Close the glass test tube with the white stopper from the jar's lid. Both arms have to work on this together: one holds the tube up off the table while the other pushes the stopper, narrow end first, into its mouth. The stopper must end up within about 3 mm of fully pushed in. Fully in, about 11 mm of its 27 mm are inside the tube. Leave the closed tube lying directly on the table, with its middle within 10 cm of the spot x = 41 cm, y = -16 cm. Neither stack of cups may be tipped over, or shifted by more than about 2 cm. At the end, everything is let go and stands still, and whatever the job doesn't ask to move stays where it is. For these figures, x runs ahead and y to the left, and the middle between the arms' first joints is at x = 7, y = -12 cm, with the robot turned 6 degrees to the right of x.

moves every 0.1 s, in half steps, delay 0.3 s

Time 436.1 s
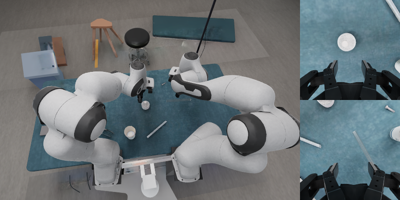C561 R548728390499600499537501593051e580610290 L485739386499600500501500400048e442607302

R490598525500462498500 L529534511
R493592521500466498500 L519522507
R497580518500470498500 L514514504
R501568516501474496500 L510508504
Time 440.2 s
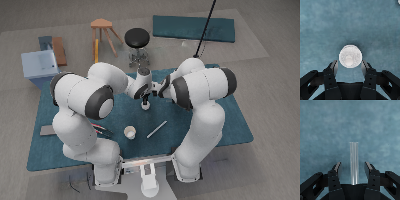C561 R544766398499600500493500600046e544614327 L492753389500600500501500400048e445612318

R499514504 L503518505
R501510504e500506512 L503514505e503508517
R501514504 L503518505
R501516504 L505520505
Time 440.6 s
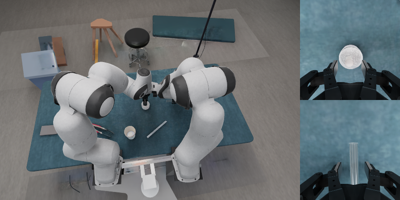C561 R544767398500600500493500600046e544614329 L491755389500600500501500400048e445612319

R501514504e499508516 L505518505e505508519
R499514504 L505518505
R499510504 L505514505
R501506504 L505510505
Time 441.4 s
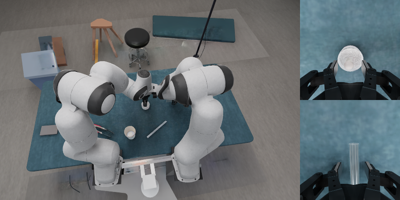C561 R544770398500600500493500600046e544616332 L491758389500600500501500400048e445613322

R497500504 L504504503
hold
hold
hold
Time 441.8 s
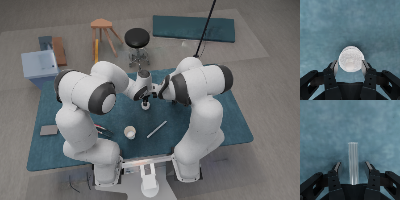C561 R544770398500600500493500600046e544616332 L492758389500600500501500400048e445614322

hold
hold
hold
R498500500500498500460 L500498498500500500460
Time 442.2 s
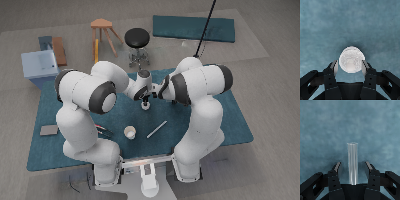C561 R544770399500600500493500600046e544616332 L492759389500600500502500400048e445614323

R498500500500498500460 L500498498500502500460
R498500500500498500460 L500498498500502500460
R498500500500498500466 L500498498500500500464
R498500500500498500476 L500498498500500500473
R500500500500500500481 L500498498500500500482
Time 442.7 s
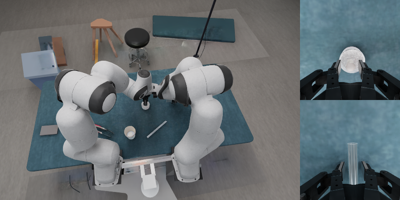C561 R544770399500600500493500600029e544616332 L492759389500600500502500400031e445614323

R500500500500500500481 L500498498500502500482
R500500500500500500481 L500498498500500500482
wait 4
R498484498 L498482498
R498470498 L498468498
R491432494 L481430495500502490490
R480398487498506502490 L461394494499504480490
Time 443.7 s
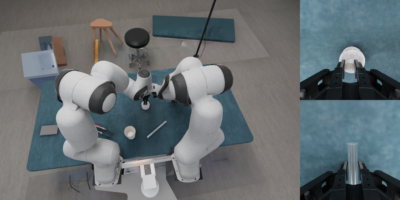C561 R544770399500600500492500600019e544616332 L492759389500600500502500400018e445614322

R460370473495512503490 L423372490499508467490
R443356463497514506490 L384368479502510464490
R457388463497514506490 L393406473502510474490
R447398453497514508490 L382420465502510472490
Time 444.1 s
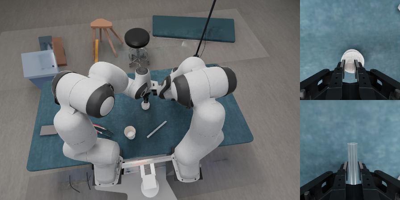C561 R542764401502600501491499600019e547613327 L493751391508600499502499400018e444612317

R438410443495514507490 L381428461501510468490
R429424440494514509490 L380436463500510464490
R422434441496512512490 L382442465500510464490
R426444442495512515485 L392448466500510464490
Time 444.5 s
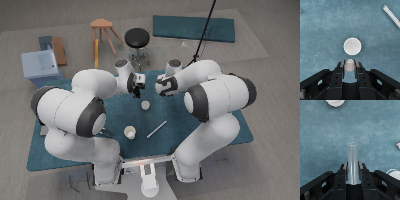C561 R533747400501600502495498600018e555608313 L479736390523597499498500400018e440607300

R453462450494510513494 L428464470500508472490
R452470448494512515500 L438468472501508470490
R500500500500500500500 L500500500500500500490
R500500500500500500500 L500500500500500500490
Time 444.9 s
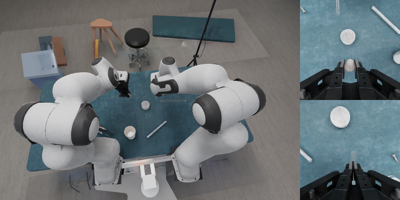C561 R520738396497600503498497600001e559607306 L462729388539592497495499400018e436606291

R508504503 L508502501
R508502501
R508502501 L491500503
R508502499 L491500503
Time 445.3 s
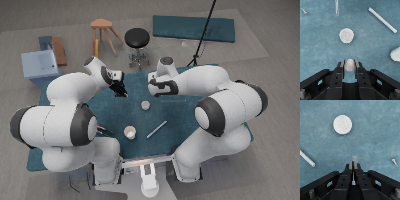C561 R517736395495600504499496600001e560606304 L459727387542591496494499400018e435606289

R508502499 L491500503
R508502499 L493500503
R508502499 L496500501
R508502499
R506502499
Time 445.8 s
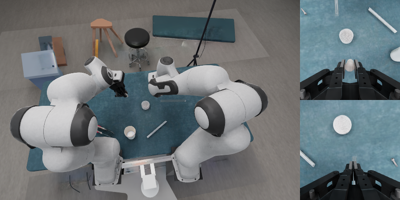C561 R517736395495600504499496600001e560607304 L459727387542591496494499400018e435606289

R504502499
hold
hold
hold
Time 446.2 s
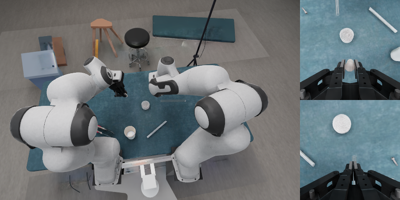C561 R518736395495600504500496600001e560607304 L459727387542591497495499400018e435606289

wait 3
R510504500
R522506503
R543524509498500498523
R563538514497500495523
R556538515497500495520
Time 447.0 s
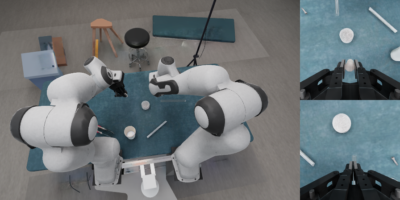C561 R519736395495600503499497600001e560607305 L459727387542591497494499400018e435606289

R554552517499500496532
R548562516499500496523
R540562515498500498521
R533564511498502498515
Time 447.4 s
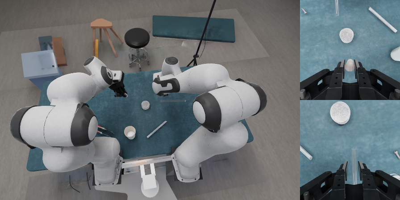C561 R526740396497600501499499600022e559607307 L459727387542591497494499400018e435606289

R522558512500502500506
R517550511
R511542510
R511534510
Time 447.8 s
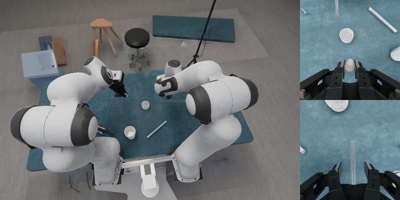C561 R532749398500600500498500600045e554608314 L459727387542591497494499400018e435606289

R509528509500504502500
R507524509
R505520509
R502520511
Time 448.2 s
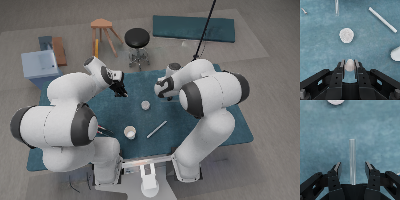C561 R534755398500600500498500600046e550610319 L459727387542591497494499400018e435606289

R500520512
R498516512
R496510512
R496506512
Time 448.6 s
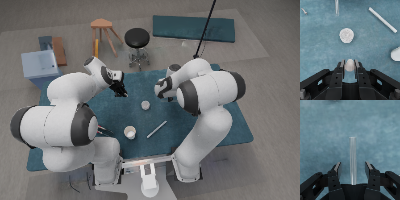C561 R536758398500600499498501600046e549611321 L459727387542591497494499400018e435606289

R494502511
R494500511
R494500511
R496502510
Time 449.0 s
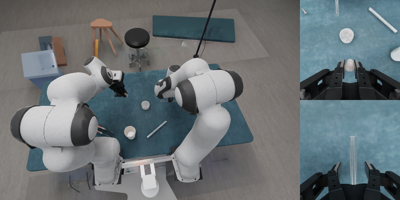C561 R536759398501600499498501600046e548611322 L459727387542591497494499400018e435606289

R497502506
hold
hold
hold
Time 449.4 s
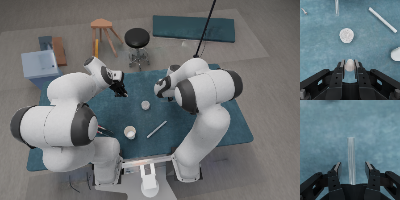C561 R536759399499600500499500600046e547611323 L459727387542591497494499400018e435606289

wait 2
R496512497
R493524495
R493536493
R497542493
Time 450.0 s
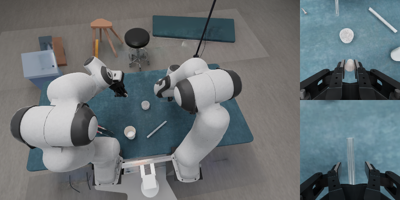C561 R535760399499600500500500600046e546612324 L459727387542591497494499400018e435606289

R499542494
R503536496
R502530498
R500522500
